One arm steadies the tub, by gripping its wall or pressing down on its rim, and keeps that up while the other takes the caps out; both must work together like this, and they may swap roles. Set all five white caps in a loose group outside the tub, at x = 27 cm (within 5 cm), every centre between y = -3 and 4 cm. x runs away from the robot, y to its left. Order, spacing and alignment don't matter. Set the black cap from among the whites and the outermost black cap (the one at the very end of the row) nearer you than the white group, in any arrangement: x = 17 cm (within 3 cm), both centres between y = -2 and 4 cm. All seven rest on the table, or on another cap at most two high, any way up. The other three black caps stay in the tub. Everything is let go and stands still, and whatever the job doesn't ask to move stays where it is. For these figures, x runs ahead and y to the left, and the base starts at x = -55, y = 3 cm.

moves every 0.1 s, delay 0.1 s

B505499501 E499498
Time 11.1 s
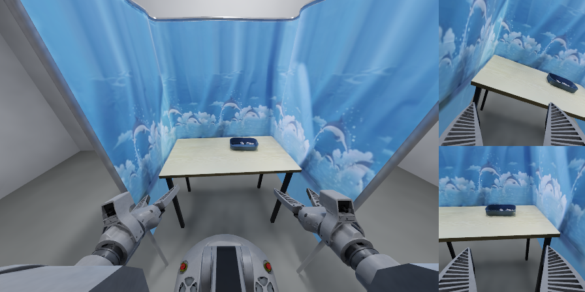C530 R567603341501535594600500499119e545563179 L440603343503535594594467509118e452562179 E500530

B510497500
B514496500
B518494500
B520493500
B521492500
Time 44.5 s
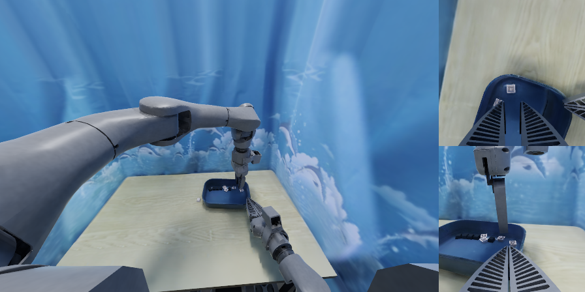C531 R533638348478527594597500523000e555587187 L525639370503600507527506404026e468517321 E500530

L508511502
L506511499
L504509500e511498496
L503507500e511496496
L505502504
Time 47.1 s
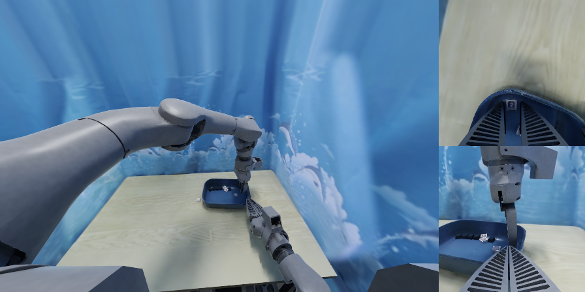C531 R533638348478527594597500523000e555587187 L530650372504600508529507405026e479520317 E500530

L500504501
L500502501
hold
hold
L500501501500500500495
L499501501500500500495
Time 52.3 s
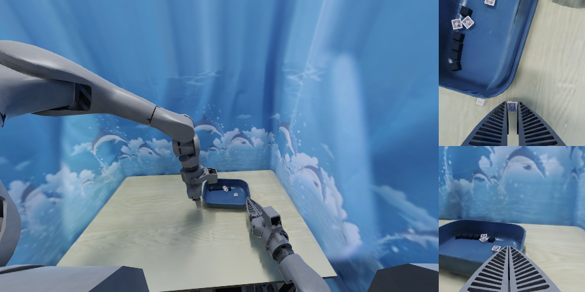C531 R533638348478527594597500523000e555587187 L474643342503600502524501403016e424497313 E500530

L501507503
L501507503
L500507503
L500505502
L500503503
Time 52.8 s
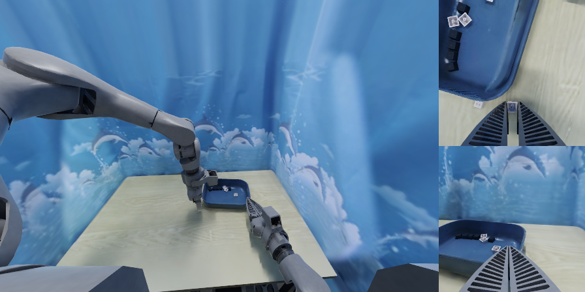C531 R533638348478527594597500523000e555587187 L474646342503600502524501403016e425499314 E500530

L501502503
L501502502
L501501502
L501501502
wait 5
L500503501
L500506501
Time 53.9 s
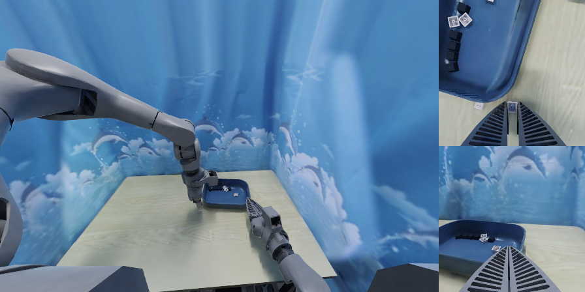C531 R533638348478527594597500523000e555587187 L475647342503600502524501403016e425499315 E500530

L500507500
L500506500
L500506500
L500505500
L500504499
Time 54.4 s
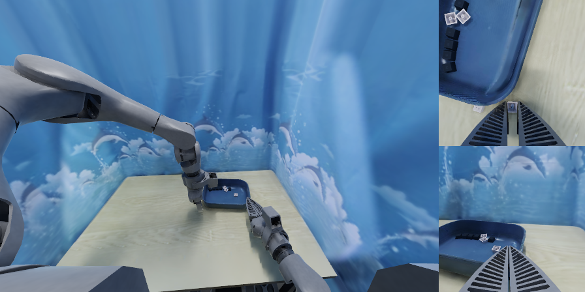C531 R533638348478527594597500523000e555587187 L475650343503600502524501403016e426501316 E500530

L501503500
L501501500500500500514
hold
L500500499500500500496
L500500499500500500495
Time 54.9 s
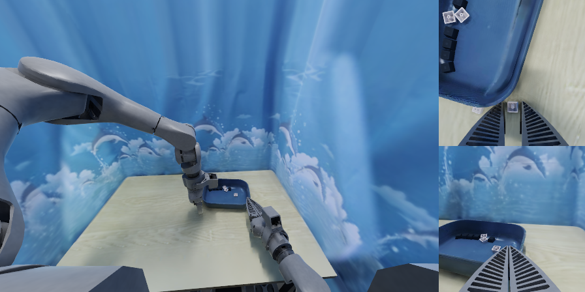C531 R533638348478527594597500523000e555587187 L475651343503600502524502403025e426502316 E500530

hold
hold
hold
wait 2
L500494499
L500488499
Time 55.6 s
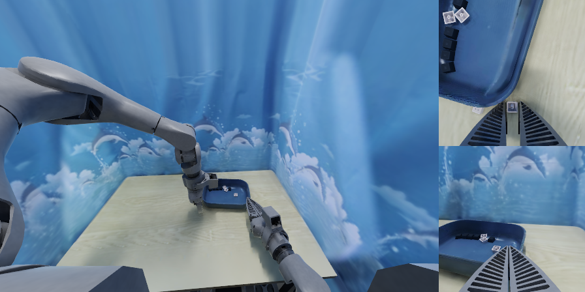C531 R533638348478527594597500523000e555587187 L475650343503600502524502403021e426501316 E500530

L499469500
L498452500
L511457508501503500506
L524468515501505501506e519483499
L530484517500506501500
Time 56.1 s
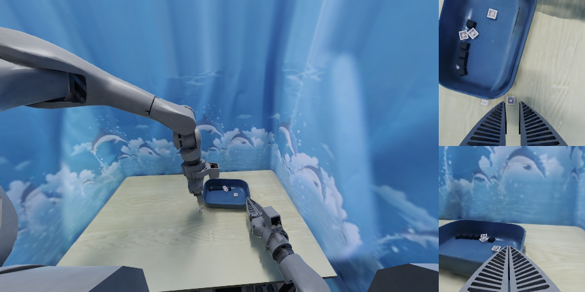C531 R533638348478527594597500523000e555587187 L478634343503600502521501402024e426492312 E500530

L530495518500506501500
L530500515500506501500
L532501515500506501500
L533502516499506501500
L533503516499506501500
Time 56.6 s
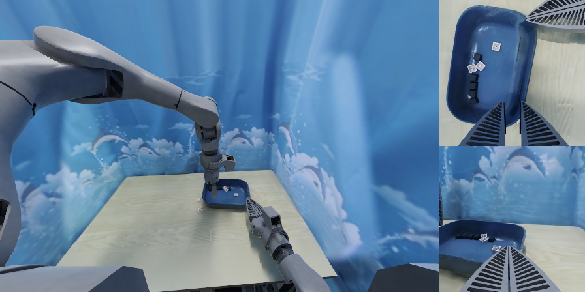C531 R533638348478527594597500523000e555587187 L494631351502600501511501401025e442492315 E500530

L533503515500506501500
L535504515500506500500
L534504515500506500500
L533508514500506501500
L531511514500506501500
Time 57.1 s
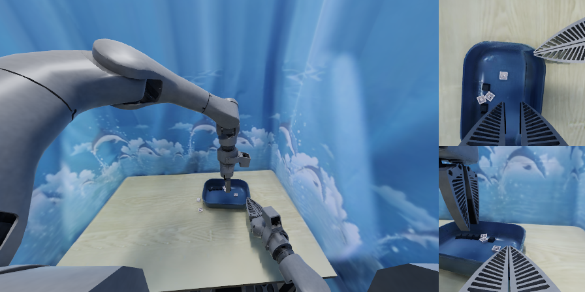C531 R533638348478527594597500523000e555587187 L510633359501600500501500400025e459497317 E500530

L529511512499506500500
L518507507499503500500
L509512503
L503516502
L502517501500501500500
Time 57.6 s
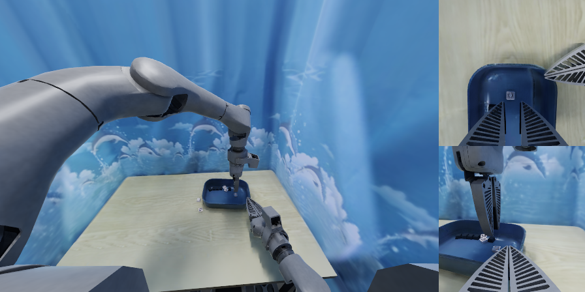C531 R533638348478527594597500523000e555587187 L520638363501600499496499400025e471503317 E500530

L502513502
L502511502
L501509502e499510503
L501507502e498509503
L499507501
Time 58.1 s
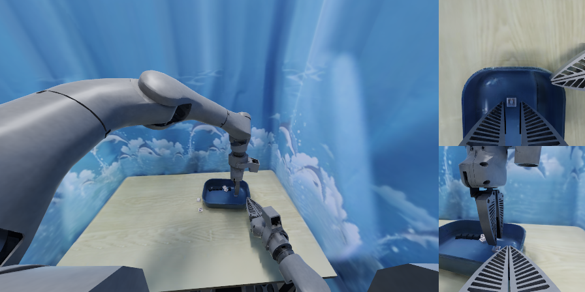C531 R533638348478527594597500523000e555587187 L521644364501600499494499400025e473508317 E500530

L499506501
L500506501
L500505502
L499503502
hold
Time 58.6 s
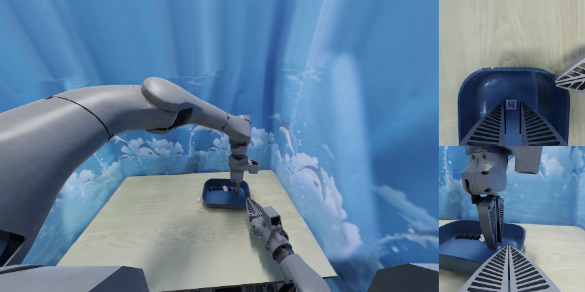C531 R533638348478527594597500523000e555587187 L521647364501600499495499400025e473511318 E500530

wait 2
L500502502501501501500
L500503502
L501505501
L500506501
L500504500
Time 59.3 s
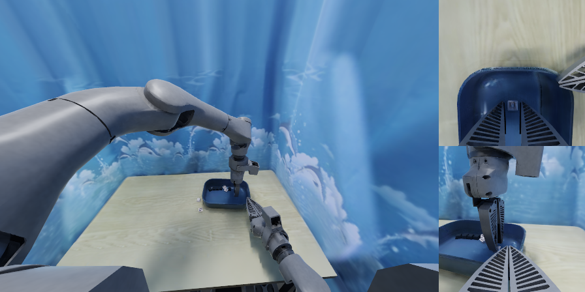C531 R533638348478527594597500523000e555587187 L521648364500600500494500400025e474512318 E500530

L500504500
L500505501
L500504501
L500503501
L500504501e496506503
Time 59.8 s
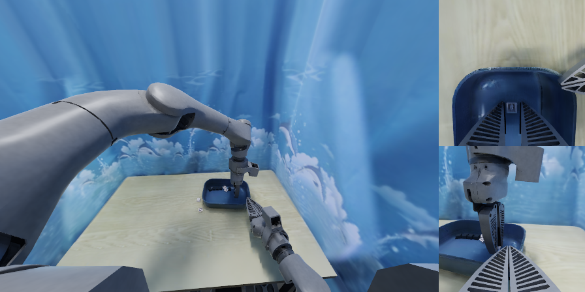C531 R533638348478527594597500523000e555587187 L521650364500600499494499400025e474514318 E500530

L500503501e496505502
L498503498
L498501500
L498500500
L498500500
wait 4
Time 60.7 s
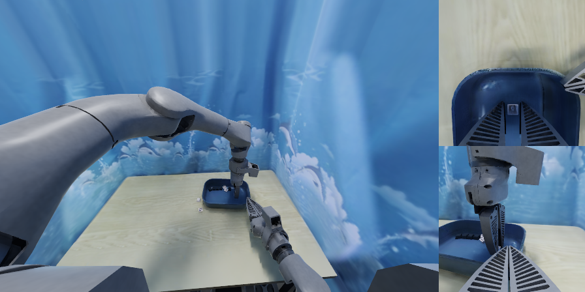C531 R533638348478527594597500523000e555587187 L521651364500600500494500400025e473515319 E500530

L500500500500500500495
L500500500500500500495
L500500500500500500495
L500500500500500500495
L500500500500500500495
L500500500500500500495
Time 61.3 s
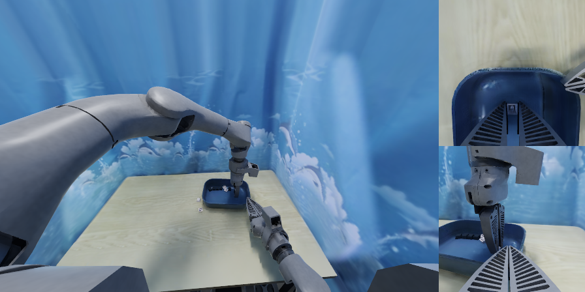C531 R533638348478527594597500523000e555587187 L521651364500600500494500400017e473515319 E500530

L500500500500500500495
L500500500500500500495
L500491500500500500508
L500482500
L501464501
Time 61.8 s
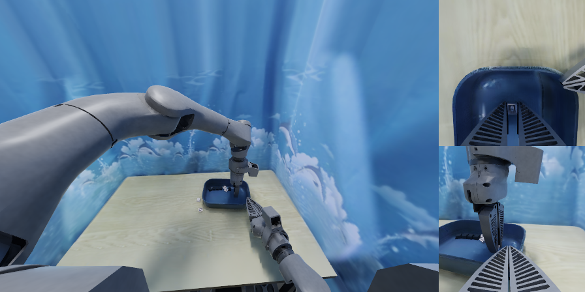C531 R533638348478527594597500523000e555587187 L521649364500600500494500400016e473513318 E500530

L501451500
L500466502
L500487502e493494501
Le495502502
L499502499
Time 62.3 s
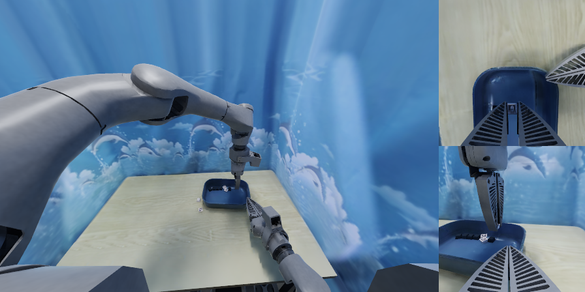C531 R533638348478527594597500523000e555587187 L521635364500600500494500400016e470505317 E500530

hold
hold
hold
hold
L487498495500501499500
L473496491500503499500
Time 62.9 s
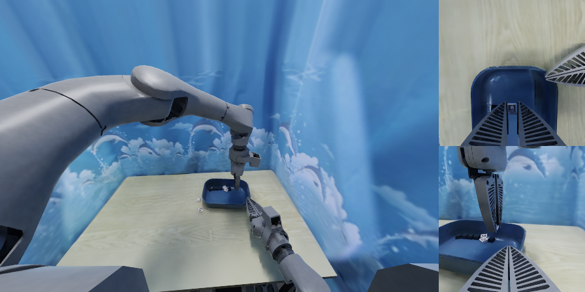C531 R533638348478527594597500523000e555587187 L520636364500600500494500400016e468505318 E500530

L466494490499503500500
L465493491500503500500
L465494492500503499500
L466494491500503499500
L466495492501503500500
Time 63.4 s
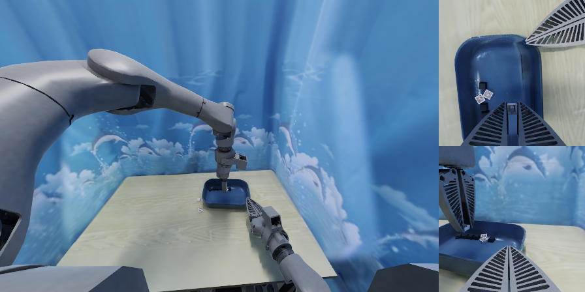C531 R533638348478527594597500523000e555587187 L503634358500600499488499401016e451498318 E500530

L466496492501503500500e462495496
L466497492500503500500e462497495
L465499489499502500500
L465500489500503499500
L467500491501503499500
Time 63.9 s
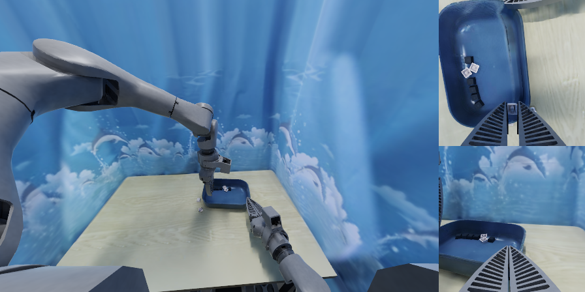C531 R533638348478527594597500523000e555587187 L486634353500600499482499402016e434495316 E500530

L468502492501503499500
L469504492501503499500
L472505492500503499500
L485502497
L496508499e493509501
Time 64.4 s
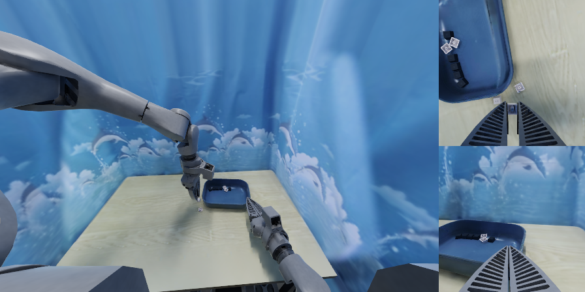C531 R533638348478527594597500523000e555587187 L470636348501600499477499403016e421494311 E500530

L499515500
L498519497
L498516499
L498512500
L499509501
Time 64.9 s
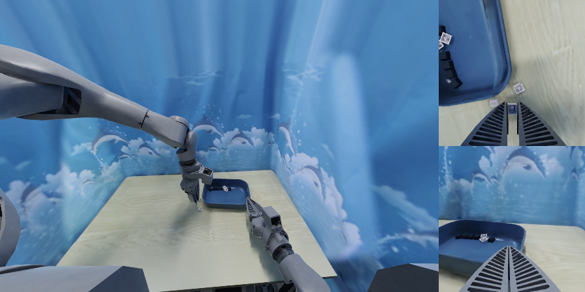C531 R533638348478527594597500523000e555587187 L469642348501600499477499403016e420498312 E500530

L500508501
L500507501
L499507501
L500507501
L500507501
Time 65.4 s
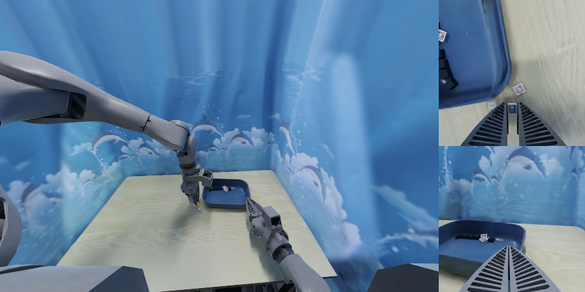C531 R533638348478527594597500523000e555587187 L469646348501600499477499403016e420500313 E500530

L500505501
L500502501
hold
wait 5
L500503500
L500506500
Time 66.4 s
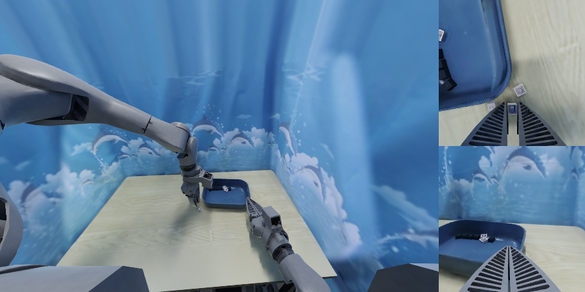C531 R533638348478527594597500523000e555587187 L469648348501600499477499403017e421502314 E500530

L500507500
L500507500
L500506500
L500505499
L500504499
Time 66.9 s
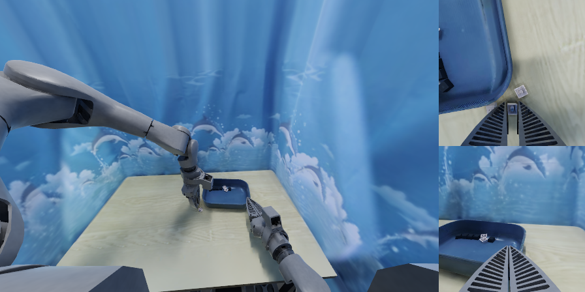C531 R533638348478527594597500523000e555587187 L469651348501600499477499403017e421503315 E500530

L500503500
L500501500500500501514
hold
L500500500500500500496
L500500500500499500495
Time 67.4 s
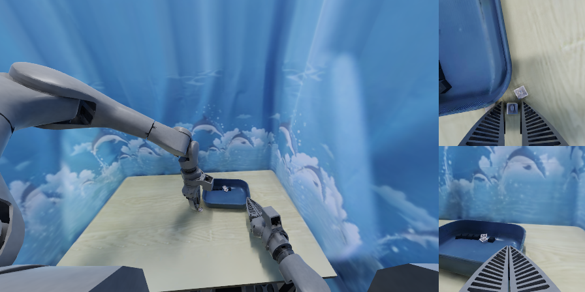C531 R533638348478527594597500523000e555587187 L469652348500600499476499403026e422504315 E500530

hold
hold
hold
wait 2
L500494500
L500488500
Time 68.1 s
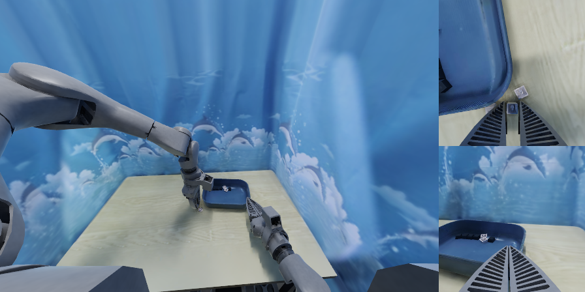C531 R533638348478527594597500523000e555587187 L469651348500600499477499403021e422503315 E500530

L500469500
L500453500
L513456509502500500508
L524467516502499500508e510489500
L529484516501498500500e518502508
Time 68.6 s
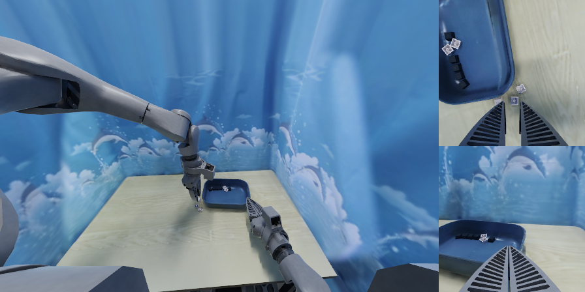C531 R533638348478527594597500523000e555587187 L473635350501600500477500403026e422495312 E500530

L529497515501497500500
L528502513501498501500
L529502514501498501500
L531503514501498500500
L530503514501498500500
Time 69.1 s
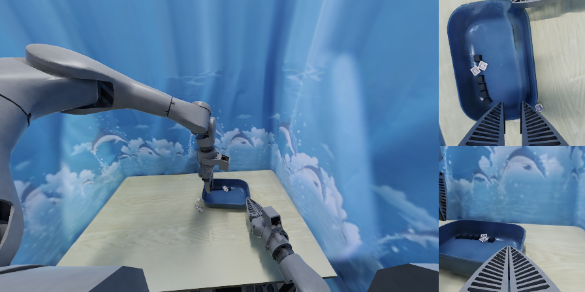C531 R533638348478527594597500523000e555587187 L488632358501600503482503402028e434497316 E500530

L530504514501498501500
L532505515501498501500
L531506513501498500500e528516507
L530508513e527519506
L527512513501498501500
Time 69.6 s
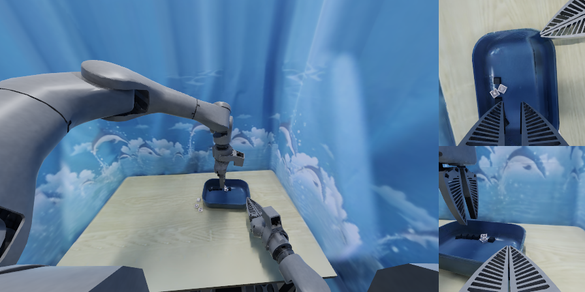C531 R533638348478527594597500523000e555587187 L504633367501600505486505401028e448503320 E500530

L526512512
L517508507
L508512505
L504516504
L502516503
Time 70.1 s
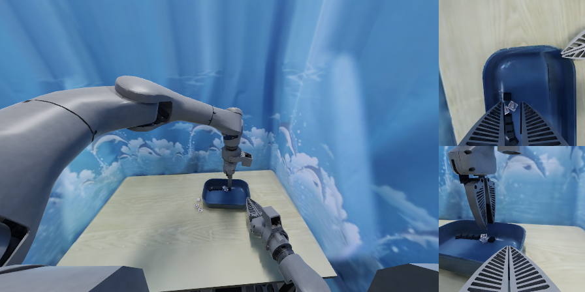C531 R533638348478527594597500523000e555587187 L513638371500600506488506401028e459509321 E500530

L502513503500500500500
L501511504
L501509503
L501507503
L501507503
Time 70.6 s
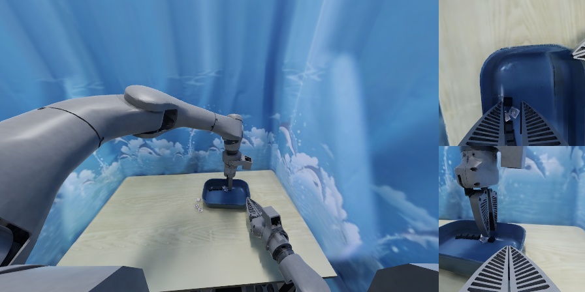C531 R533638348478527594597500523000e555587187 L514644372500600506488505401028e461513322 E500530

L500507503
L500507502
L500505502
L500503502
L500501502
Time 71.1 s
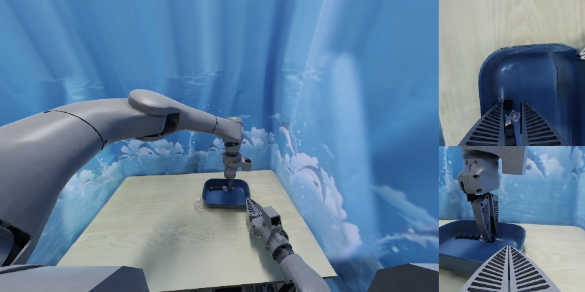C531 R533638348478527594597500523000e555587187 L514646373500600505488505401028e462515322 E500530

hold
hold
hold
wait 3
L500502502500502499500
L500503503500505499500
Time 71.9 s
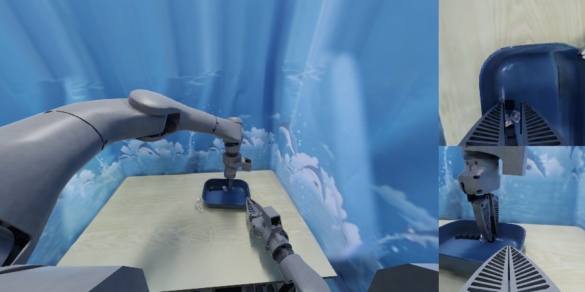C531 R533638348478527594597500523000e555587187 L514647373500600506487506401028e462516322 E500530

L499505501500503500500
L500505500
L500504500
L500504500
L500505500
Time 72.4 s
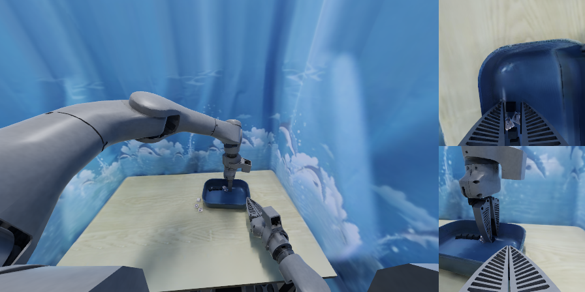C531 R533638348478527594597500523000e555587187 L514649374501600506484506401028e462517322 E500530

L500504500
L500504500
L500505501
L500504501
hold
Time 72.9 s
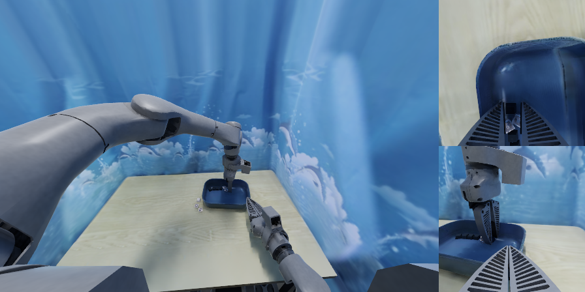C531 R533638348478527594597500523000e555587187 L514651374501600506484506401028e463518322 E500530

hold
hold
L500500500500500500495
L500500500500500500495
L500500500500500500495
L500500500500500500495
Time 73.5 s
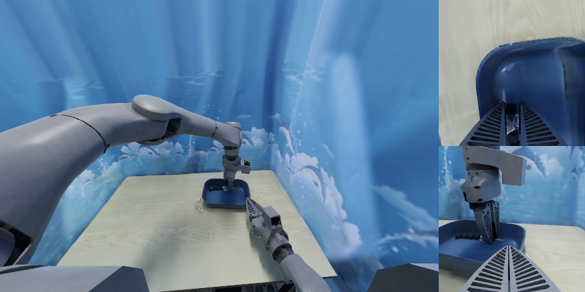C531 R533638348478527594597500523000e555587187 L514651374501600506484506401023e463518322 E500530

L500500500500500500495
L500500500500500500495
L500500500500500500495
L500500500500500500495
L500500500500500500495
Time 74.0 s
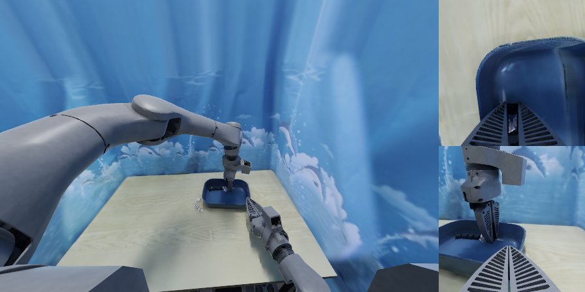C531 R533638348478527594597500523000e555587187 L514651374501600506484506401015e463518322 E500530

L500500500500500500495
L500500500500500500495
L500491499500500500508
L500483499
L500464500
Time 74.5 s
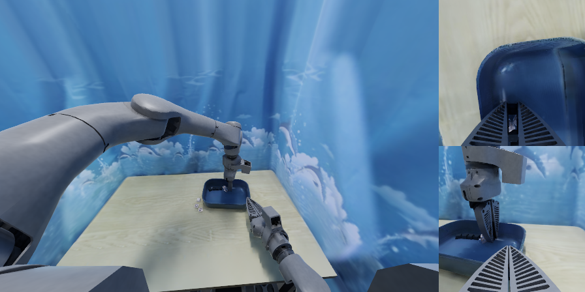C531 R533638348478527594597500523000e555587187 L514649374501600506483507402015e462517322 E500530

L500450499
L499465501
L499487501
L499498498
L499500498
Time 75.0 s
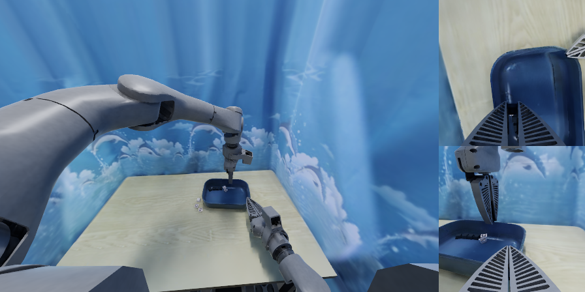C531 R533638348478527594597500523000e555587187 L514636375501600507484507402015e460508321 E500530

L500500497
L500500497
L500500498
L500499499
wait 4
L490499489500502500500
L480497478499503500500
L476495476499503500500
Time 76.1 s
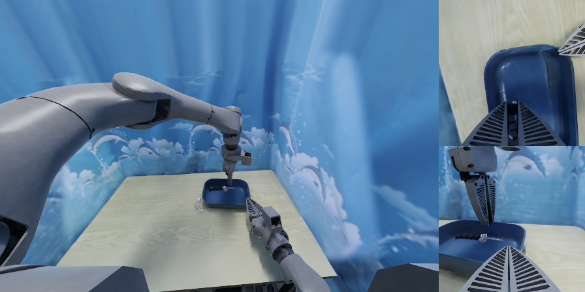C531 R533638348478527594597500523000e555587187 L512636370501600506482506402015e457507321 E500530

L475494477500503500500
L474494476500504500500
L474495476500504500500
L475496476500503500500
L474497475500503500500
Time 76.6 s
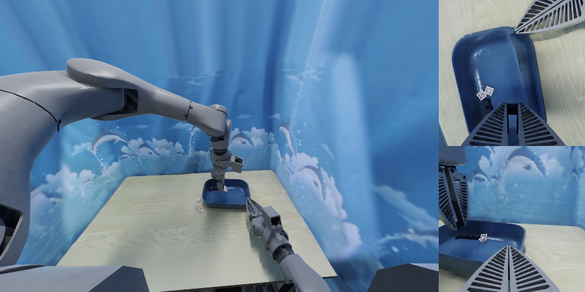C531 R533638348478527594597500523000e555587187 L500633357501600504475505403015e440501319 E500530

L475497476500503500500e467496492
L475498475500504500500e468497491
L475500475500504500500
L476500477500503500500
L476499478501503500500
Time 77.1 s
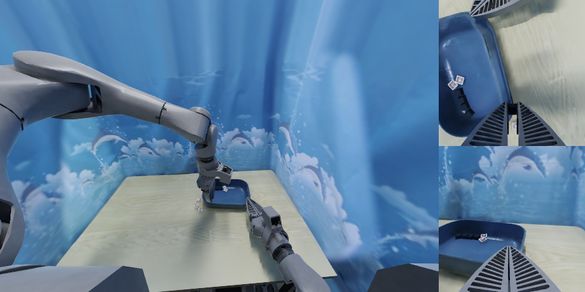C531 R533638348478527594597500523000e555587187 L487633343501600503469503405015e426498314 E500530

L475500477501504500500
L477500477500504499500
L479502478500504499500
L479505477500504499500
L481506479501504499500
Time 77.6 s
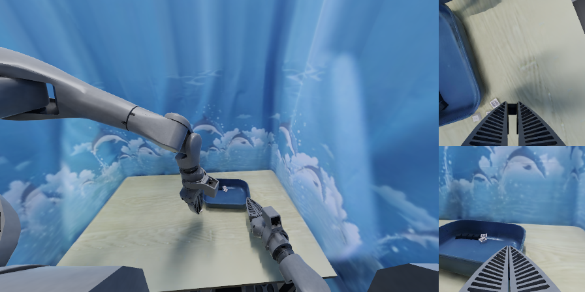C531 R533638348478527594597500523000e555587187 L474635329501600502463502407015e414497308 E500530

L491515490
L499521499
L501524499
L501514499
L501512500
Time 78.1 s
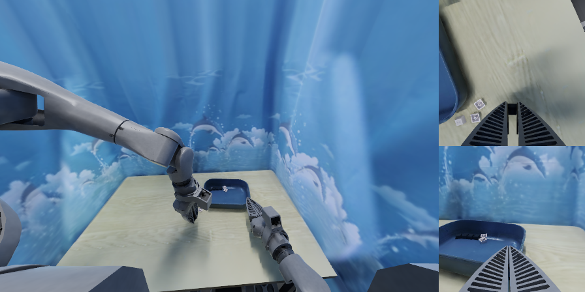C531 R533638348478527594597500523000e555587187 L470642325502600503461503408015e410501307 E500530

L501513502
L501514501
L501508501
L501507502
L501507503
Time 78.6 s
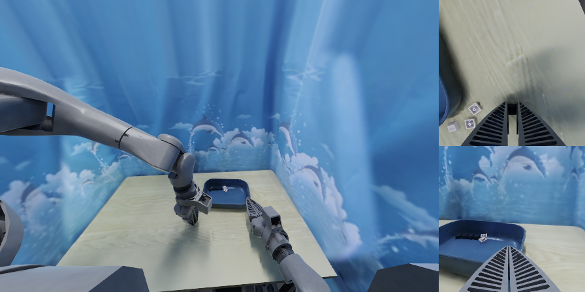C531 R533638348478527594597500523000e555587187 L470647325502600503461503408015e411504309 E500530

L501508502
L502507501e499509502
L501507501
L500507500
L500506501
